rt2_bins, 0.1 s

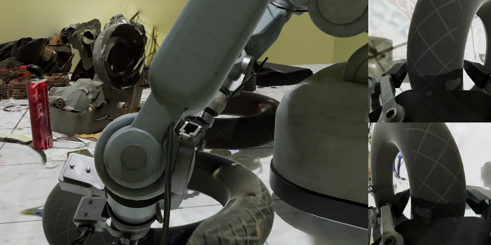R 221 271 52, 7 66 -75, 24 -74 -63, 92. L 125 577 46, 40 -41 -82, 24 -81 53, 94. Camera -277 1074 475, 49 -82 -31, -86 -51 0

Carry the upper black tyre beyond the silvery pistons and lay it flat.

0 128 128 127 128 128 128 78 128 128 127 128 128 128 78
